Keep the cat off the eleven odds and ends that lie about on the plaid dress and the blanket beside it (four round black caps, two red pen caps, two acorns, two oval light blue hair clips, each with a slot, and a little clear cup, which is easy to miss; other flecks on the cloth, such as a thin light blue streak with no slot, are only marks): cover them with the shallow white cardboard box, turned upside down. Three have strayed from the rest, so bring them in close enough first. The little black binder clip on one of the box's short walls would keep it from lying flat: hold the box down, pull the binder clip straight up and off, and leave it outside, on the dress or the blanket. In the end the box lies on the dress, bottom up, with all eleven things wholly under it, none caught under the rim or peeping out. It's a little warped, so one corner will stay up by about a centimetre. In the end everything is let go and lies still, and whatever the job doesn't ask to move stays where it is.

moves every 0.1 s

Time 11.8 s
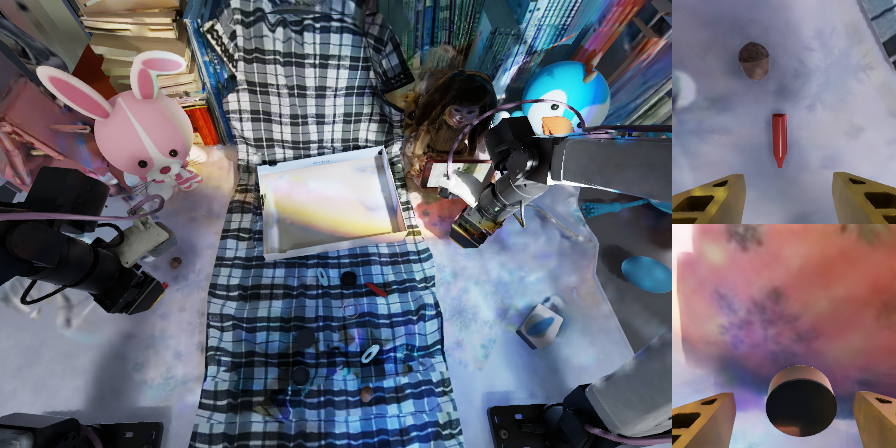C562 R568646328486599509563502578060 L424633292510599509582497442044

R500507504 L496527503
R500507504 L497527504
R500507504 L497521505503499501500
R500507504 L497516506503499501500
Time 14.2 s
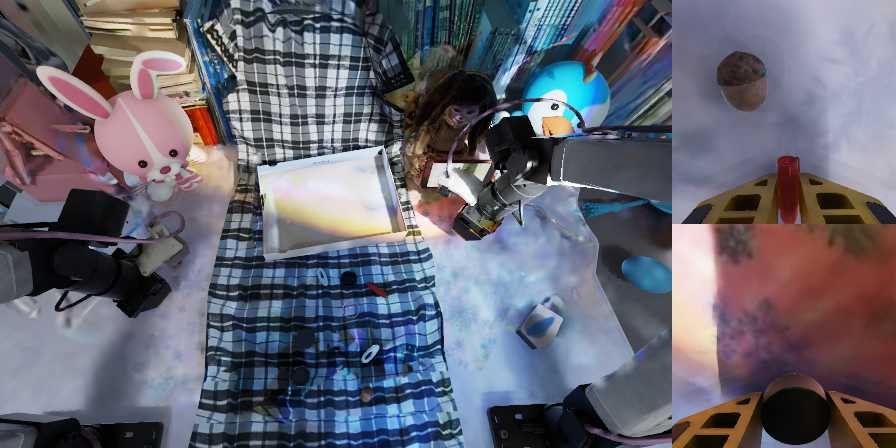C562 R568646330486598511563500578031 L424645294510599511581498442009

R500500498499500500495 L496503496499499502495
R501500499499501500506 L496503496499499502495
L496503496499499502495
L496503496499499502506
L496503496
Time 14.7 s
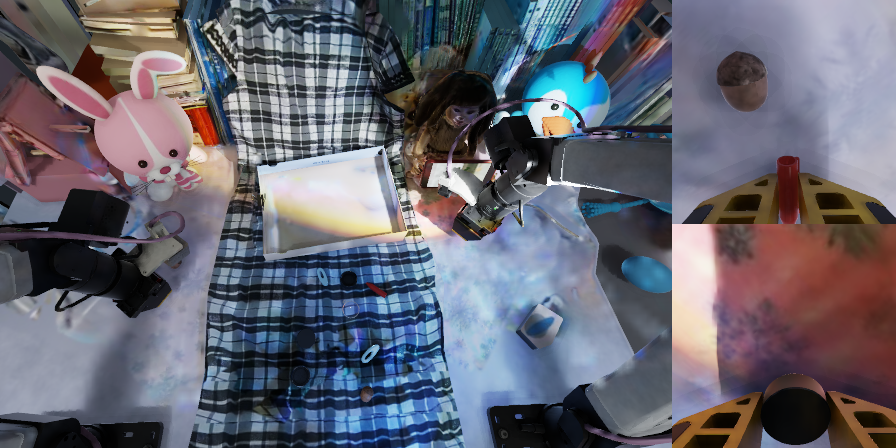C562 R568646330486598511563500578031 L424645294510599511581498442009

L496502496
L496502496
L497502496
L497502496
L497502496
L497502496
L497495496
L497487496
L499464496499500501500
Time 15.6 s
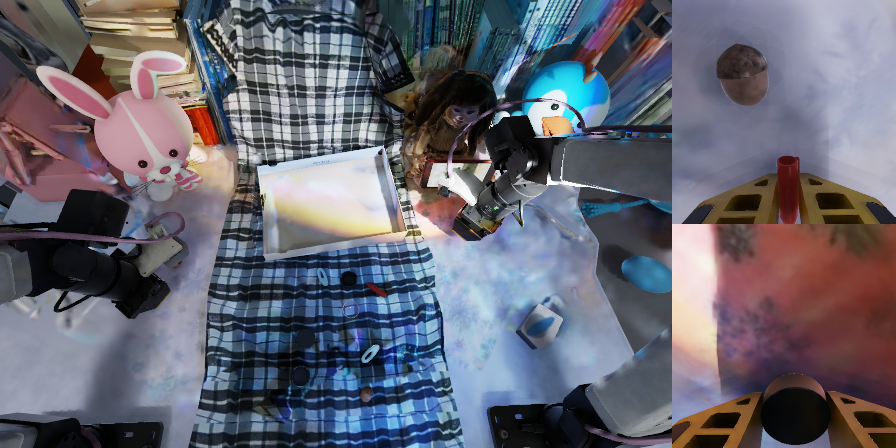C562 R568646330486598511563500578031 L424644293509599510581498442009

L501442498500501500500
L521437496502502500500
L541446488501503500500
L562472471497503500500
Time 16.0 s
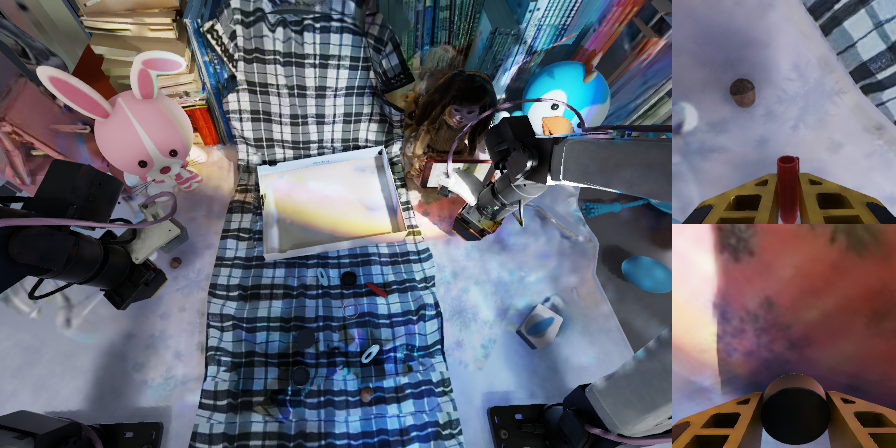C562 R568646330486598511563501577031 L429628294510598515578501438009

L568487465495499500500
L570493469498495500500
L572492476500493500500
L574492481502491499500
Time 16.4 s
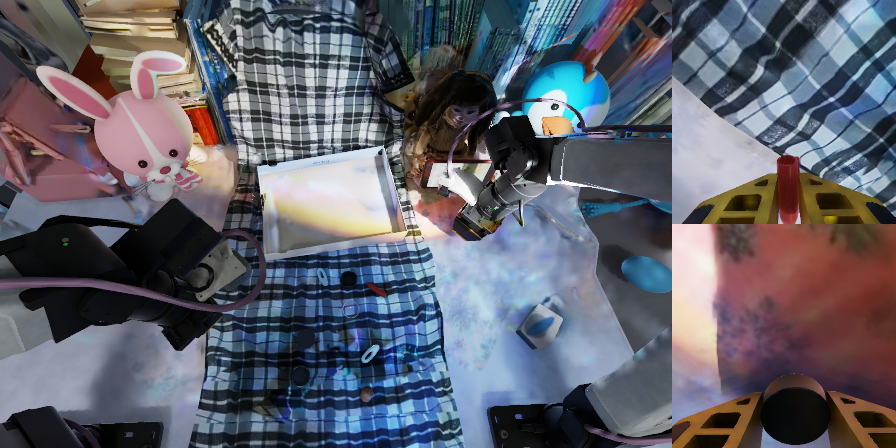C562 R568646330486598511563501577031 L456628279508599507571499430009

L576492484503491499500
L578492483504491498500
L580492484504492497500
L580494484504492497500
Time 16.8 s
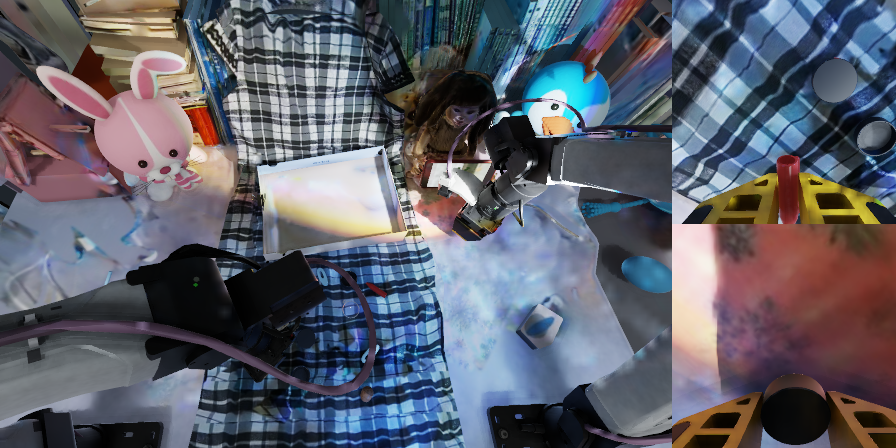C562 R568646330486598511563501577031 L478628272507600507571500429009

L579495483503493497500
L563509487503494497500
L546522490502494498500
L523529497502494499500
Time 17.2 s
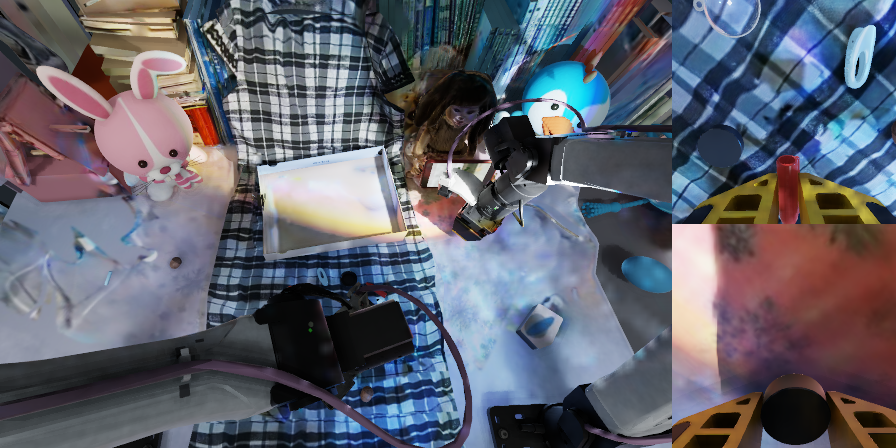C562 R568646330486598511563501577031 L500632265508599508571500430009

L514529503503495498500
L512519505503496496500
L508514505503497497500
L507511505503498498500
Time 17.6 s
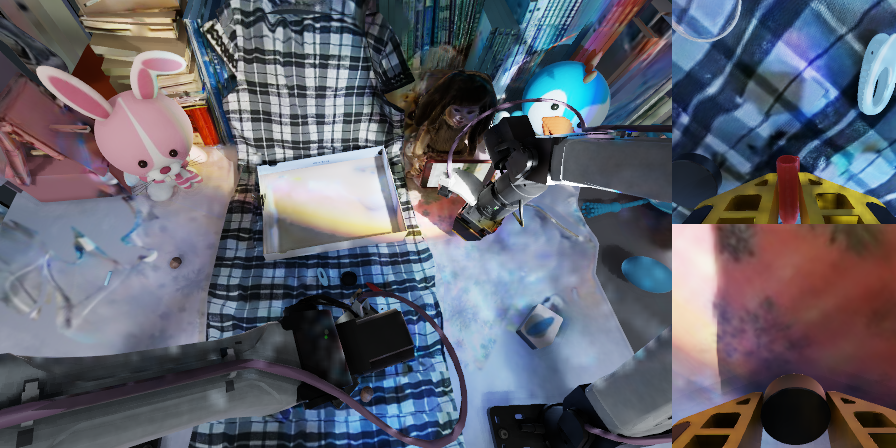C562 R568646330486598511563501577031 L502641265508599508573500432009

L506511504503498498500
L504511503
L503511503
L503508502
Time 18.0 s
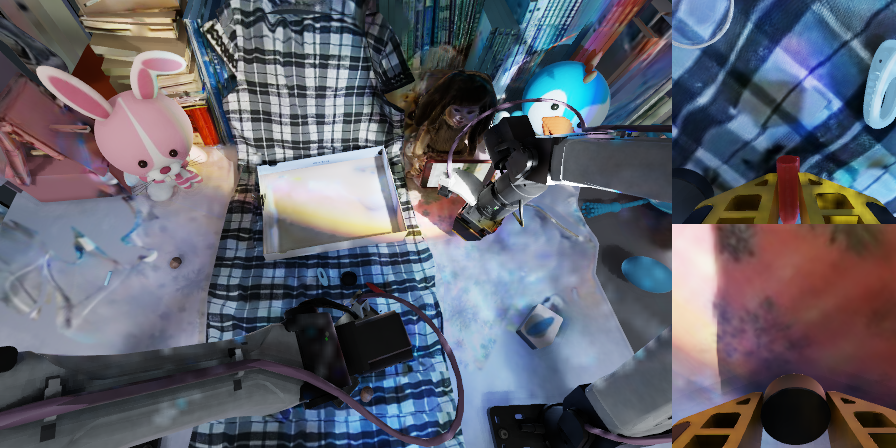C562 R568646330486598511563501577031 L502643265509599509574500432009

L503508502
L503508502
L503507503
L503508502502499500518
L503508502502499500518
L503508502501499500511
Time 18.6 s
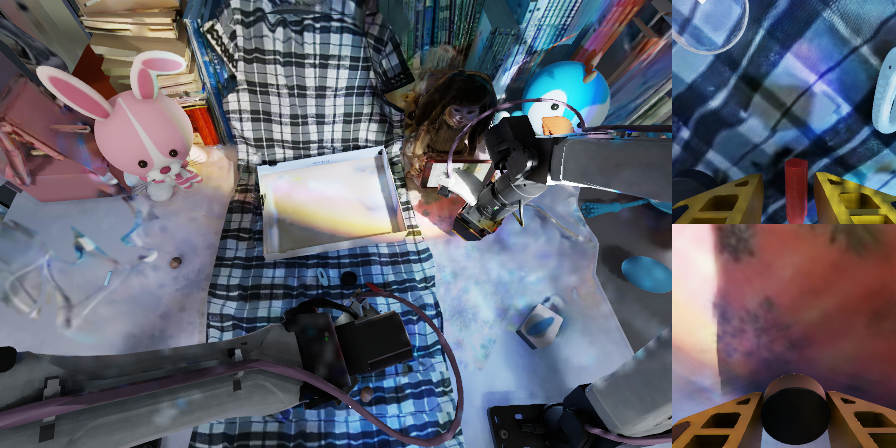C562 R568646330486598511563501577031 L502643266508599512574502433026

L504508499
L504508498
L504508498
L504508498
L504508498
L504508499
L504508499
L504508499
L504508499
L504508499
L504508499
R500492500 L504500499
R500485500 L504493499
R498463500501499500500 L503473499
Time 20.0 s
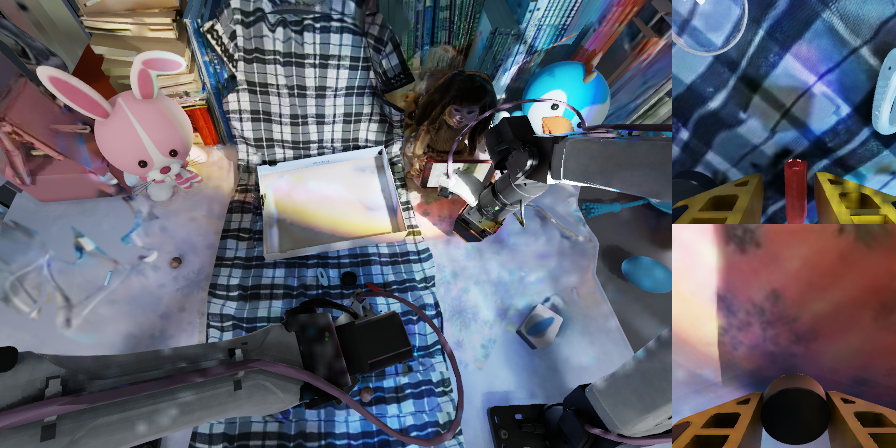C562 R568645328486599508563503577031 L502643266508599511574502433026

R497441502 L502453500499498499500
R481437487504499500500 L491443507500497498500
R466440470505499500500 L478440513500497498500
R451461449503498500500 L455455523501496498506
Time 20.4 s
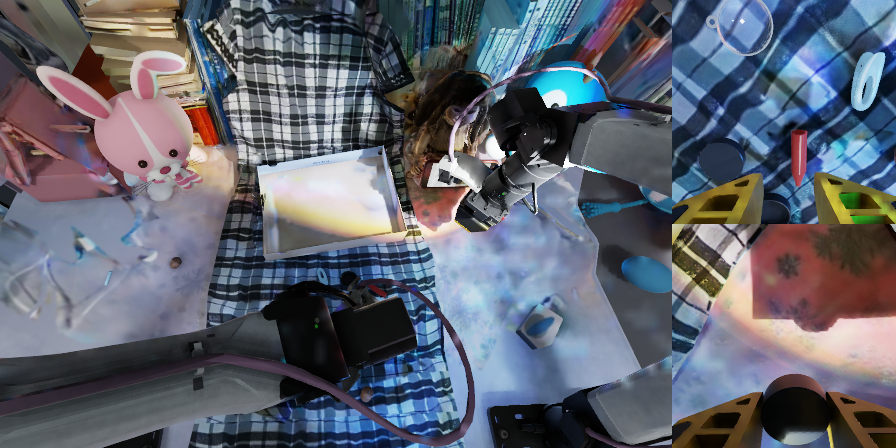C562 R561630325485598510561501579031 L500631268510599511576500435027

R447481439 L438473532500496500506
R449494438 L427490534500497501507
R449495443502505499500 L427496534500499501500
R448493448504506500500 L432495534501501499506
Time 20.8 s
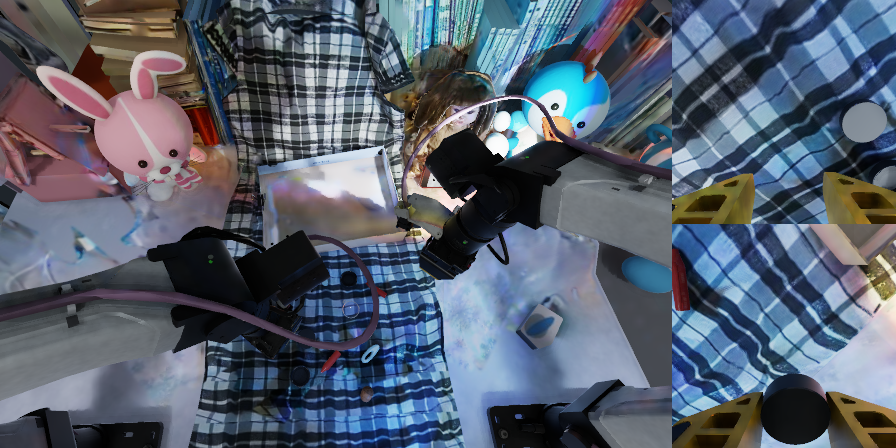C562 R542630302488599504556503583031 L475630280505599509582501442036

R447491451506506501500 L437492537502502497500
R447492453507507502500 L439492538503503496506
R446494454507508503500 L439493538503504497500
R457507467507509504500 L439494537503505497505
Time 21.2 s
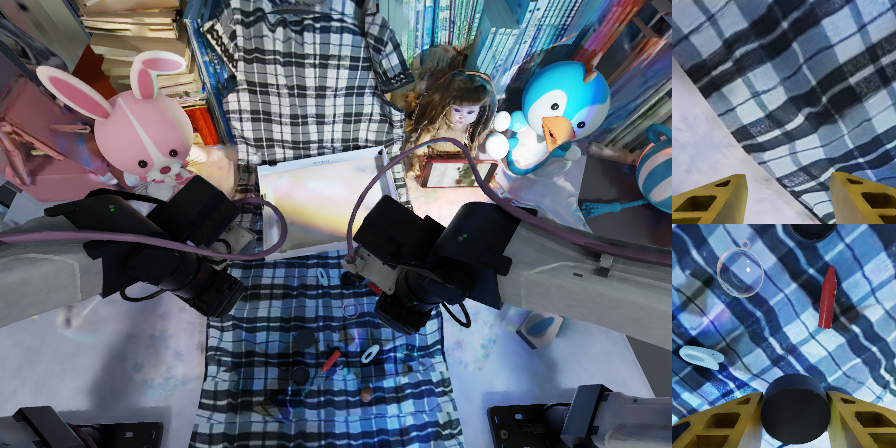C562 R524630282489599505554502584031 L452631292505600509585500448043

R467521479506509504500 L439494537503505497500
R481531495505509503500 L443494534503506497505
R489532504505507503500 L448495532503507498500
R490520509506504505500 L464496525503508498500
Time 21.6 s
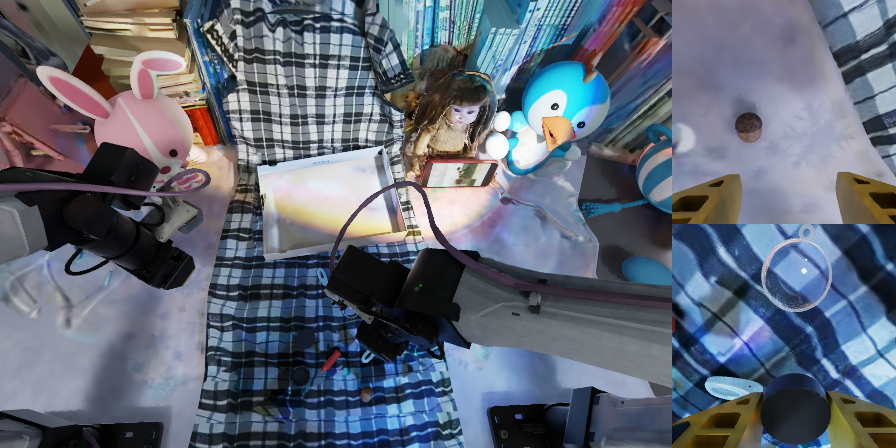C562 R521639277493600505559501581031 L433632301506599508587499451048

R488511510507502506500 L478494522503507498500
R488506510507501506500 L492490516504507498500
R490507508506501505500 L500488513504505498500
R493508507506500504500 L502489510504504498500
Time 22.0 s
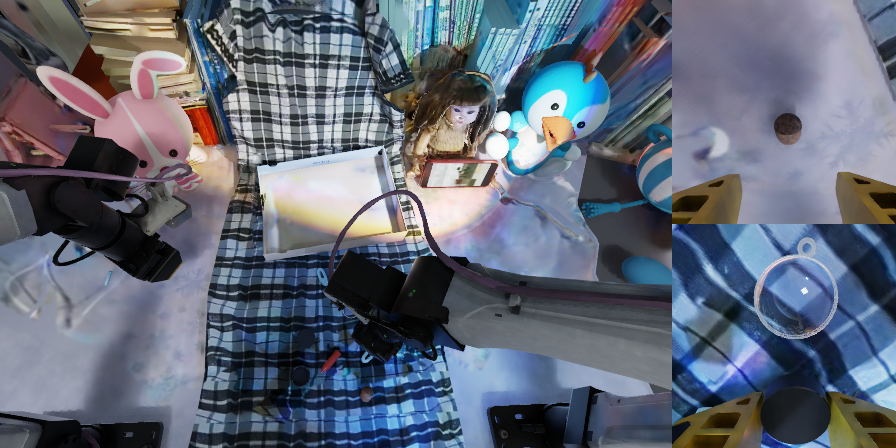C562 R520644278490599506561501580031 L427633304506600508585499447048

R494508506505500504500 L503490508504502498500
R494504506505500504500 L502490508503502498500
R494503506505500504500 L502490508503501498500
R494503506505500503500 L502490507503501498500
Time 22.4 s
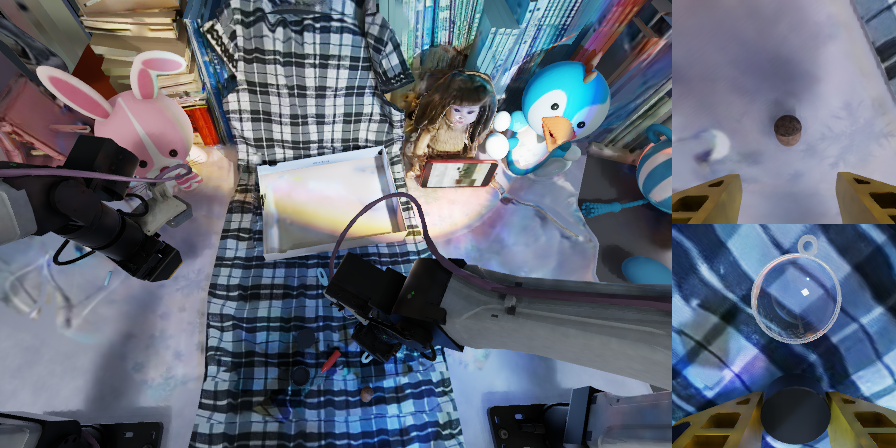C562 R520645278490599507561501579031 L427633305506599508584499446048

R494503506505500503500 L502490507503501498500
R494503506505500503514 L502490507503501498500
R494503506505500504513 L502490507503501498500
R494503506505500503509 L502490507503500498500
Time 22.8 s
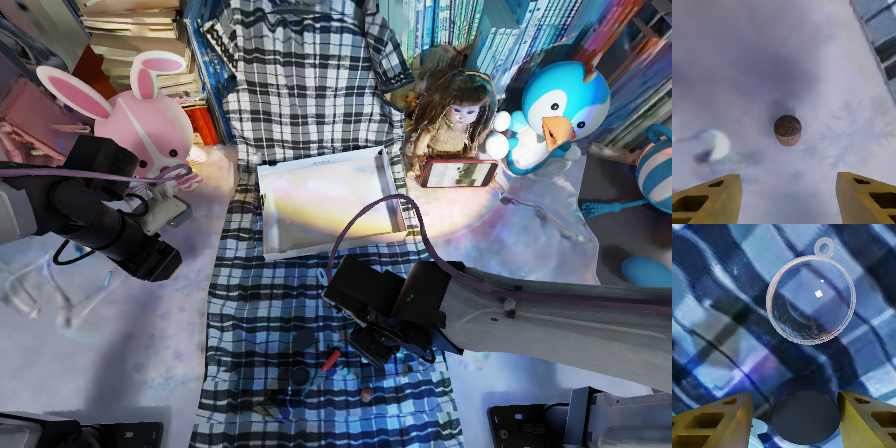C562 R519645277489599506560501580042 L427633305506599508584499446048

R496503508505500503500 L502490507503500498500
R496503508505500503500 L502491507503500498500
R496503508505500503500 L501491506
R496503508505500503500 L501491506
R496503508505500503500 L501491506
R496503508505500503500 L501491506
R496503508505500503500 L501491506
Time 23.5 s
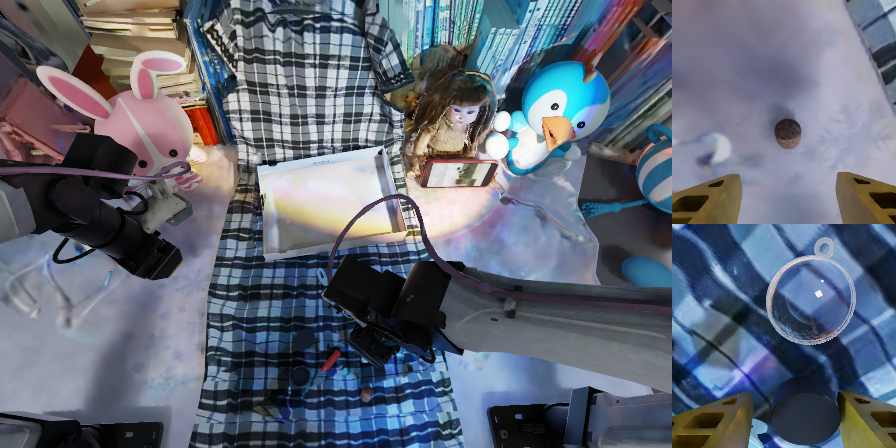C562 R519645277489599507560501580042 L427632306507599509584499446048

R496503508505500503500 L501493505
R496503508505500503500 L500495502
R496503508505500503500 L500497500
R496503508505500503500 L500497499
R496503508505500503500 L500497499
R496503508505500503500 L500497499
R496503508505500503500 L500497499
R496503508505500503500 L500497499
R496503508505500503500 L500497499
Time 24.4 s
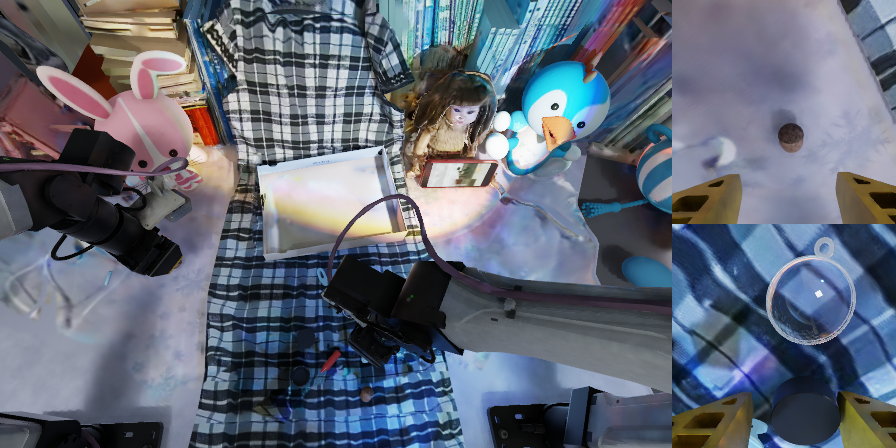C562 R519645277489599507560501580042 L427631307508599510584499446048

R496503508505500503500 L500497500
R496503508505500503500
R496503508505500503500
R496503508505500503500
R496503508505500503500
R496496508505500503500 L501505501
R496490508505500503500 L501510501500501500500
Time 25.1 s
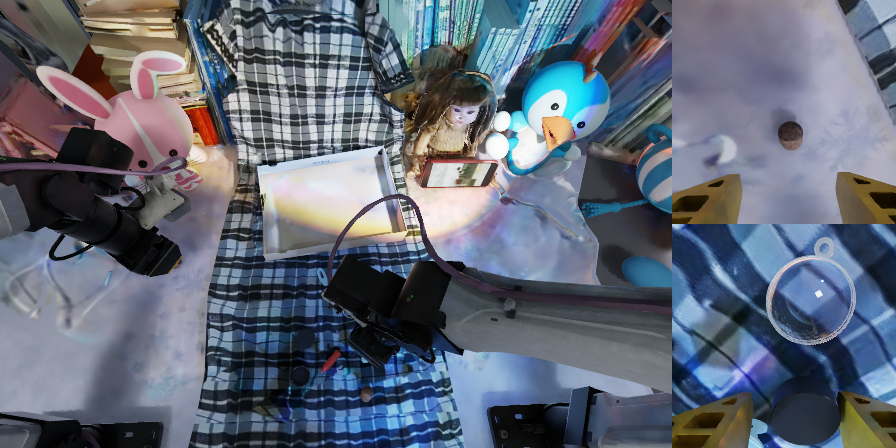C562 R519645277489599507560501580042 L428630307508599511584499446048

R496470508504502504500 L502520502499502500500
R496451508502504505500 L503529502
R487435521499508509500 L503537499497502500500
R479429532495512513500 L502539497497501500500
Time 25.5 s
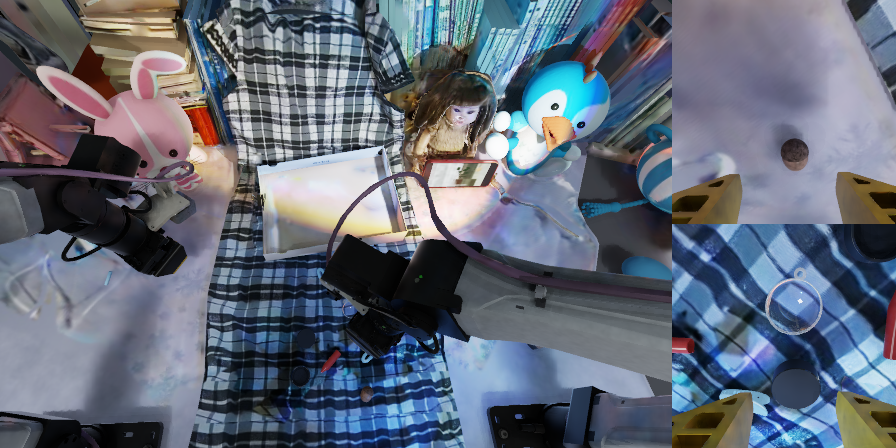C562 R518636279488599506562503578042 L428634308509599512583499445048

R472450547492514513495 L502532498
R470474553489513511495 L502526499
R467496556486512509492 L502522499
R465501556486512510492 L502522497
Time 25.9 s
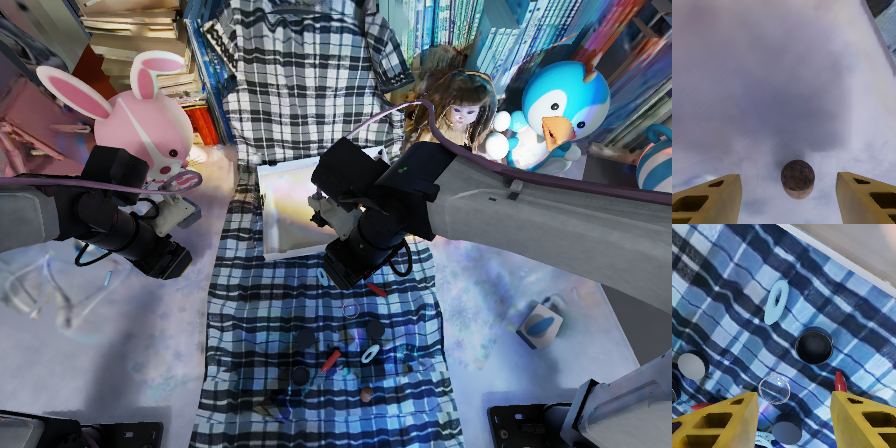C562 R506627300477597498575519563035 L428640309509599512583499445048

R460494558488512513492 L502522495
R457488560489512515492 L501522493497501500500
R459492557489512514492 L501519493497501500500
R463500551488512513492 L501516493497501500500
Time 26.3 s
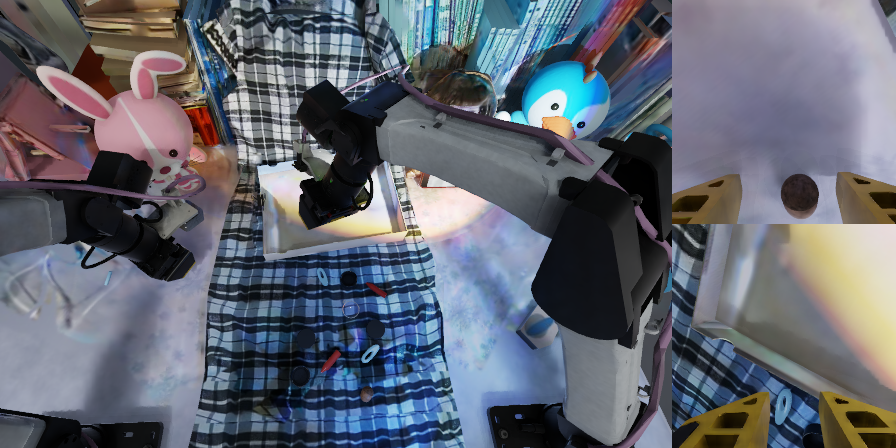C562 R493627322464593492580535549024 L428643309509599513583499444048

R472513536487512512492 L501511493497501500495
R478521526487512512492 L501507492496500501495
R484519515489510510492 L501507491496500501492
R484512514493509510493 L500507492496500501492
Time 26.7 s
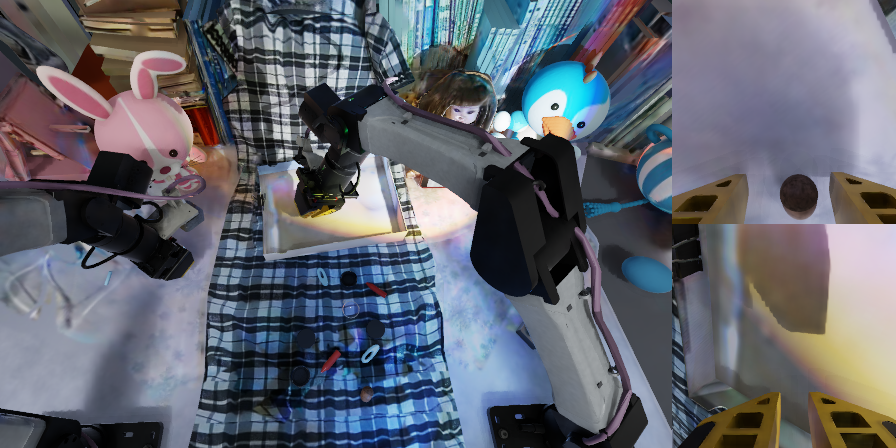C562 R489638329457588483583547531013 L428643309509599512583499444039

R485499512499505509494 L500507493497500501492
R487489511502503508495 L501507494497500501492
R489487510504501507495 L501507494497500501492
R491488510504500506500 L501507494497500501492
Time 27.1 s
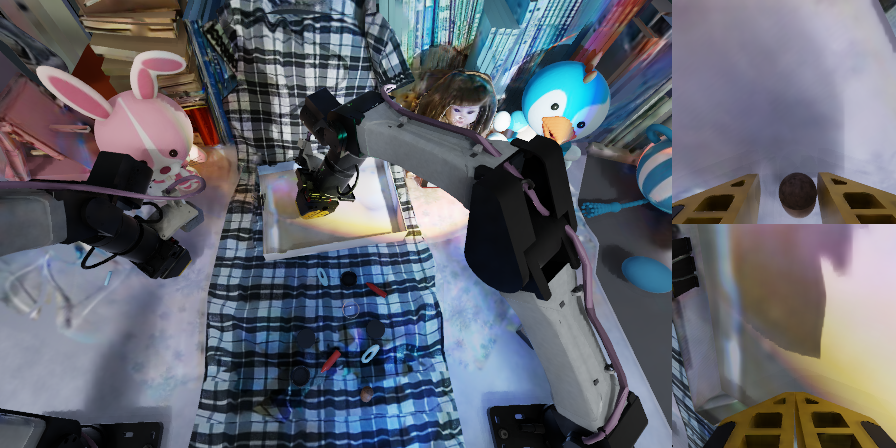C562 R487639330453586481582550527000 L428643309509599512583499444027

R492489509505500505500 L500507494498500501492
R492489509505500505500 L500507495498500501492
R493490509504500504500 L500507495498500501492
R494490508504500504500 L500507495498500501492
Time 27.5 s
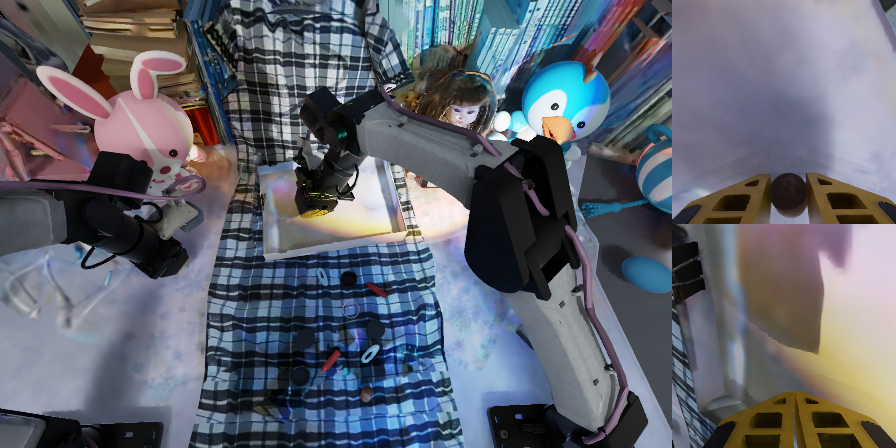C562 R486638330452586482582551527000 L428643309509599512583499444016

R494490508504500504500 L500507495498500501493
R495492507504500504500 L500507495498500501494
R495492507504500504500 L500507495498500501495
R495492507504500504500 L500507495498500501495
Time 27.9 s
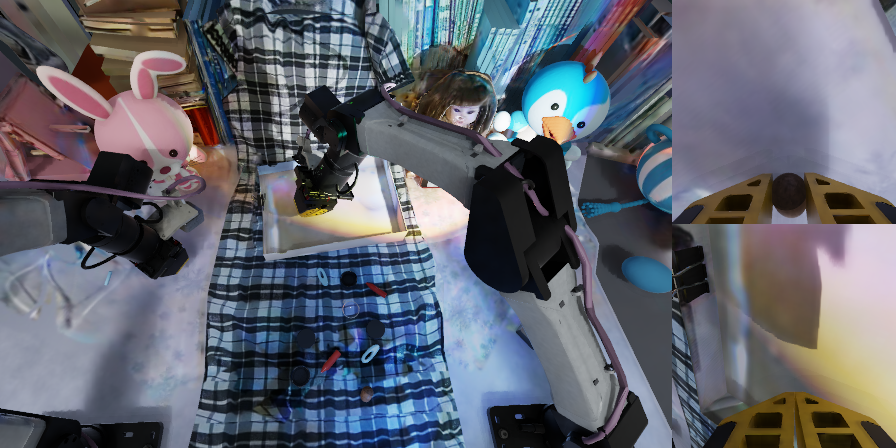C562 R486638330452586482582551527000 L428643309509599512583499444015

R495492506504500503500 L499507495498500501506
R496492506504500503500 L499506495
R496493505503500503500 L499506495
R497493505503500503500 L500506495
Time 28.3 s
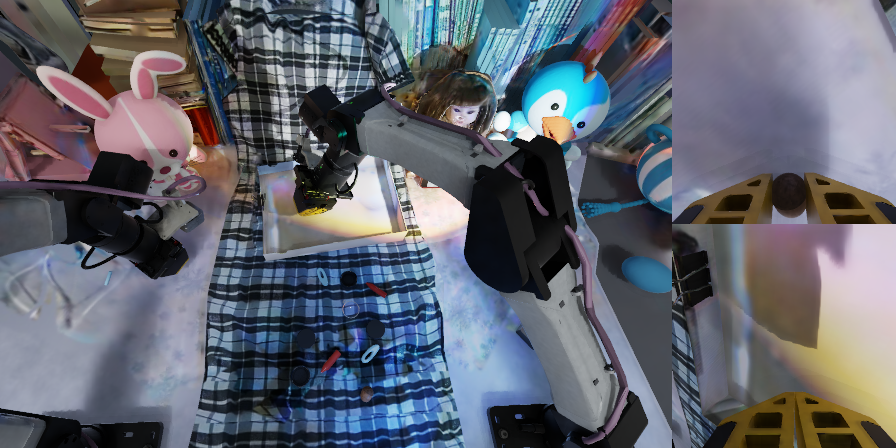C562 R486638331452586483581551527000 L428643309509599512583499444015

R497493505503500503500 L500506495
R497493504503500502500 L499506495
R497493504502500502500 L499506495
R498493504502500502500 L499506495
R498493504502500502500 L499506495
R497493504503500502500 L499506495
R498493504502500502500 L499506495
R498493504502500502500 L499506495
R497493504503500502500 L499506495
R498493504503500502500 L499499495
R498493504503499502500 L499491495
R498493504503499502500 L501470495
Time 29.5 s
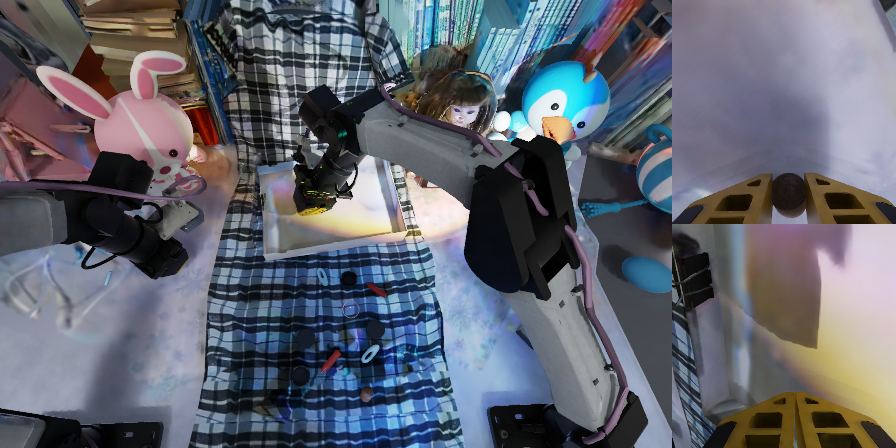C562 R485638331451586483581552527000 L428643308509599511583499444015

R497493504503500502500 L503448496498501500500
R498493504503500502500 L524441493
R498493504503500502500 L544444489502502499500
R498493504503499502500 L563468475
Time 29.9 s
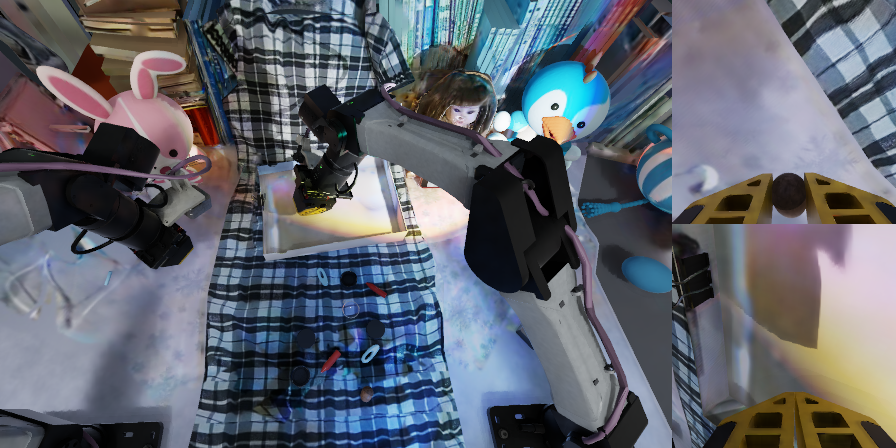C562 R485638331451586483581552527000 L439628307510599512579499439015

R498493504503499502500 L567485470497499501500
R498493504503499502500 L568493473498495501500
R498493504503499502500 L569492480501493501500
R498493504503499502500 L570494485501492500500
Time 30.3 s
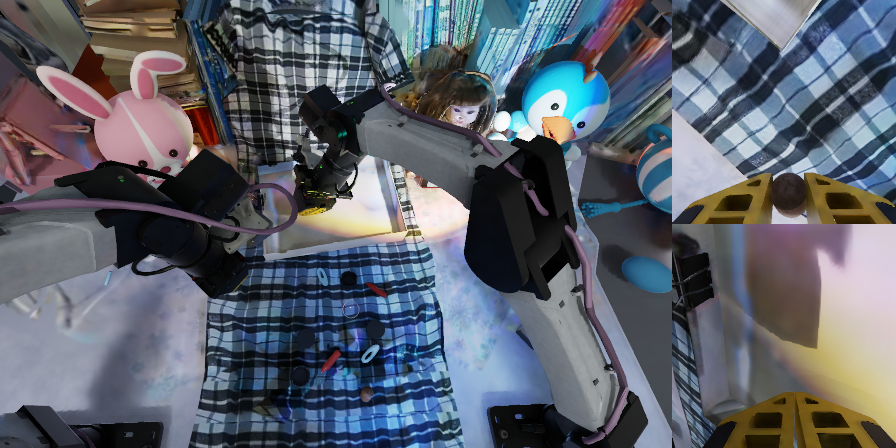C562 R485638331451586483581552527000 L463627295510599508575497434015

R498493504503499502500 L571495485502492500500
R498493504502500502500 L571496486502492500500
R498493503 L571497485502493500500
R498493503 L557509490502493500500
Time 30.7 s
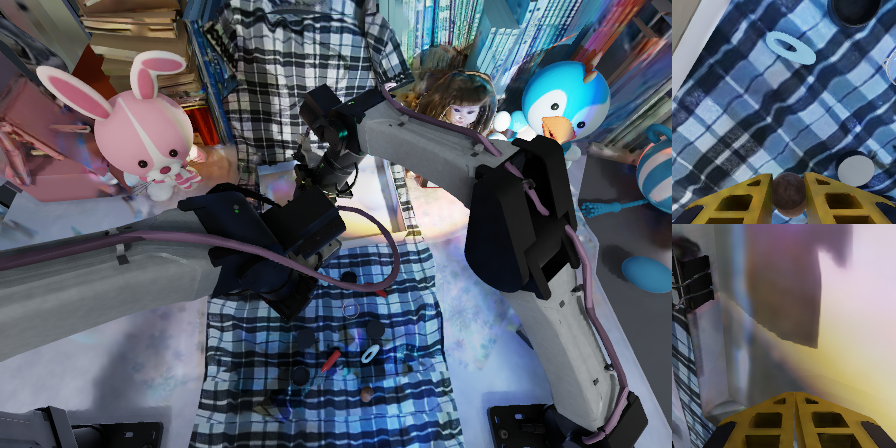C562 R486638331451586484581552527000 L488628288510599508575497434015

R497494502 L542521493502493501500
R497493502 L520528499502493501500
R497493502 L510527506503494500500
R497493502 L506518510504495498500
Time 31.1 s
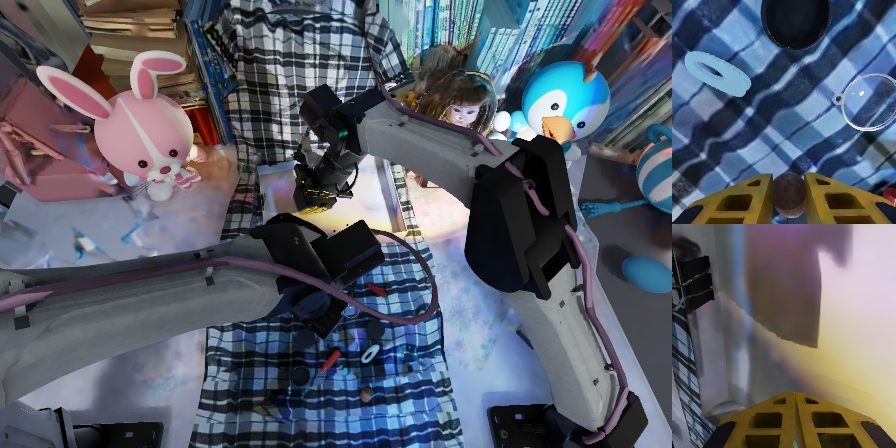C562 R486638331451586484581552527000 L496637285508599507577498436015

R497494502 L503514509503497499500
R497493502 L502512508503497500500
R497494502 L501512506503498500500
R498494501 L499512506502498500500
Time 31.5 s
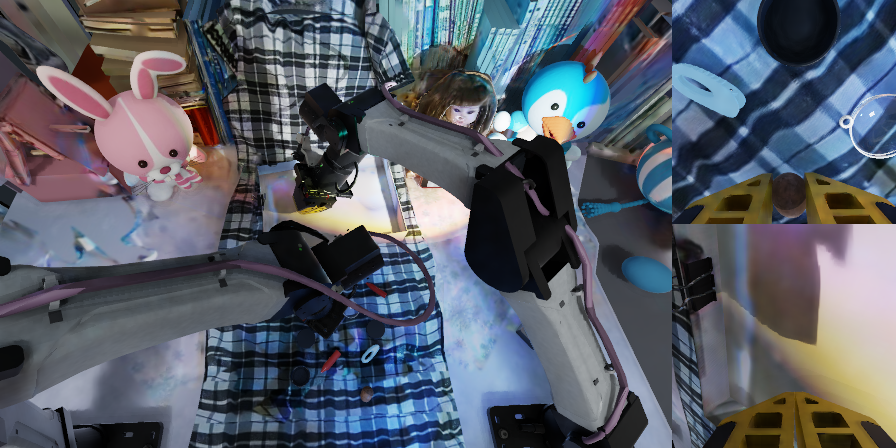C562 R485638332451586484581552528000 L497641286509599508578498437015

R498495501 L498512505
R498495501 L499508506
R498495501 L499505505
R498495501 L499505505
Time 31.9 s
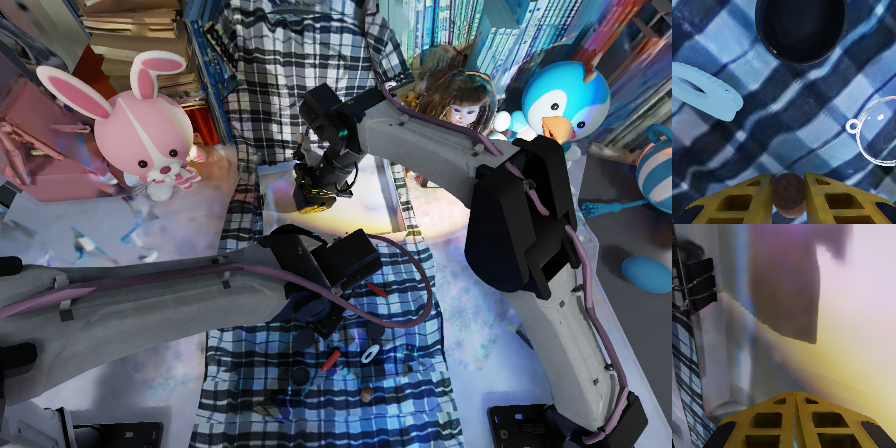C562 R485638332451586484581552528000 L497642286509599508578498437015

R498495501 L499505505
R498495501 L499505505502499501519
R498495501 L499505505502499501519
R498495501 L499504504502499501511
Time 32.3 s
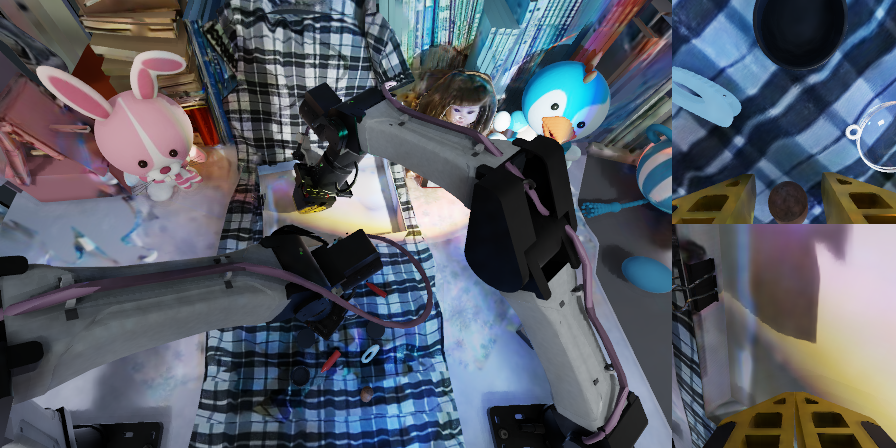C562 R485638332450585484581552528000 L497643286510599509578498437033

R499496501 L498503504
R499496501 L497502505
R499497500 L497502505
R499497500 L497502505
R500497500 L497502504
R500497500 L497502504
R500497500 L498502504
R500498500 L497502504
R500497500 L498502503
R500498500 L498502503
R500498500 L498502503
R500498500 L497502503
R500498500 L497502503
R500498500 L497502502
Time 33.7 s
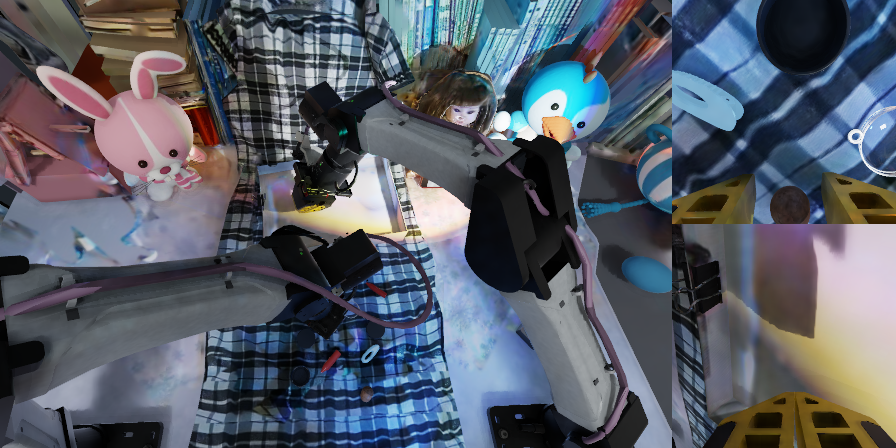C562 R485637332450585484580552528000 L497643286510599510578498437033

R500498500 L497502502
R500498500 L498502502
R500498500 L498502502
R500498500 L497502502
R500498500 L498502502
R500498500 L497502502
R500498500 L497502502
R500498500 L497502502
R500498500 L497502502
R500498500 L497502502
R500498500 L498502502
R500498500 L498502502
L498502502
L498502502
L498502501
L498502501
L498502501
R500507499 L498494501
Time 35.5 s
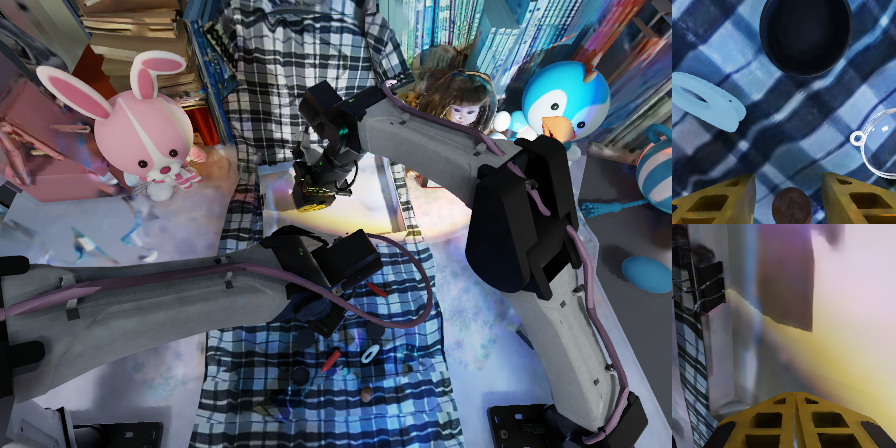C562 R485637332450585485580552528000 L497643287510599510578499437033

R500515499 L498487501
R500522499 L497465501498492501500
R501527499 L498443502497485501500
R501526499 L484433514495475500500
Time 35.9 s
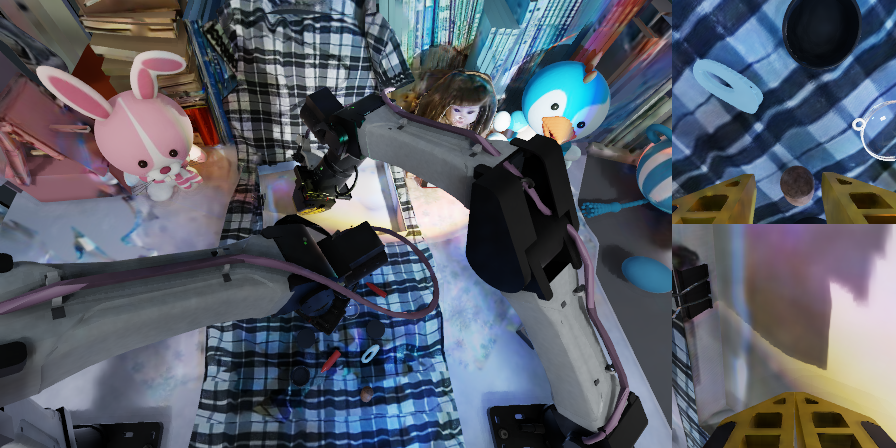C562 R485640332449585486580553529000 L497637288506599509583500444033

R501526499 L467433525494467499500
R501526498 L443450533492461500506
R501527498 L433465535490459501506
R507533495497500495500 L436475536489460500508
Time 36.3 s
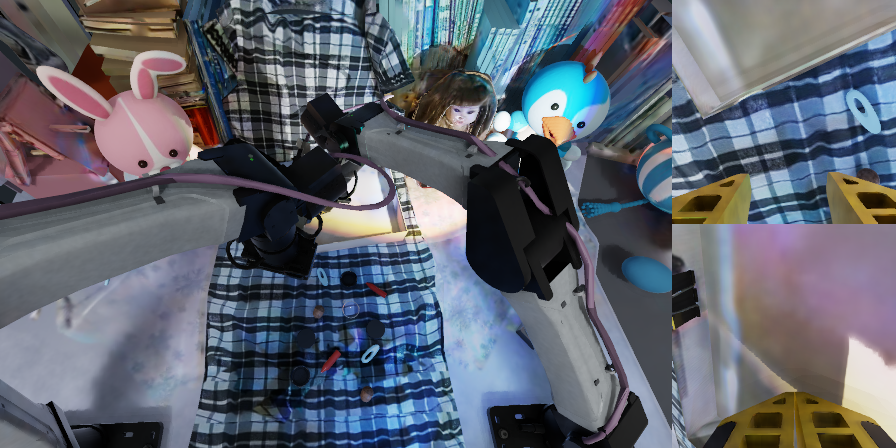C562 R484643333448584487579553529000 L480626302500600506598501482040

R513539490495500492500 L443478538490461498505
R520546486493500488500 L459482549492470497506
R525552484492500484500 L471490557493478497500
R530559482491500481500 L489497558494489498505
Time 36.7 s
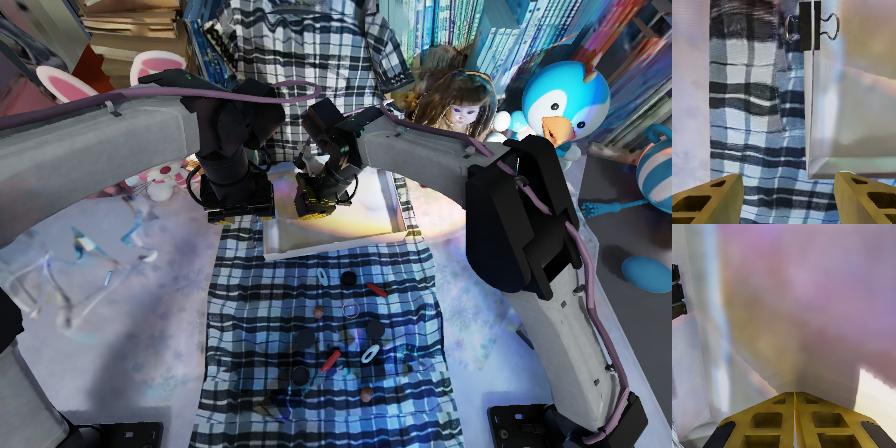C562 R485644332449585486580553529000 L464624324499600501599501516047

R536567477489500478500 L501497555495497497500
R542576475488501474500 L507494538496501497500
R548584471486501471500 L507491522496503497500
R552589469485501468500 L503490502495503498500
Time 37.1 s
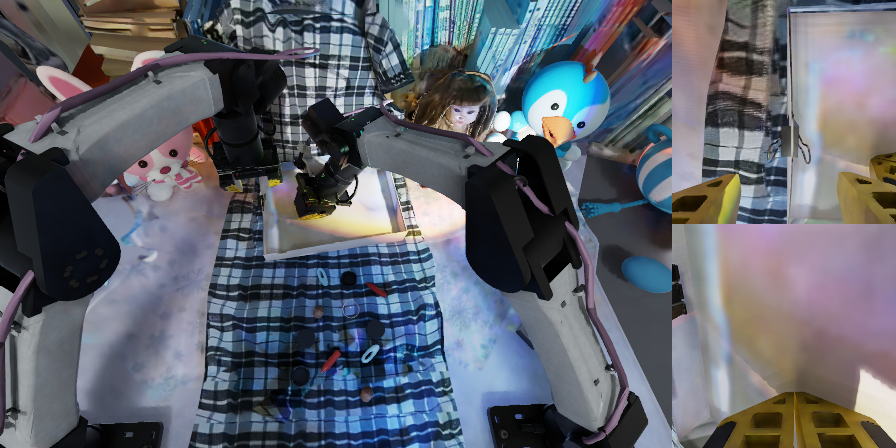C562 R485644332449585486580553529000 L466626340499600501598501520049

R556594466485501466500 L501489494495503498500
R556594466485501466500 L501490491496502498500
R556593467485501467500 L502490493497502497500
R557593467485501467500 L503491496498502496500
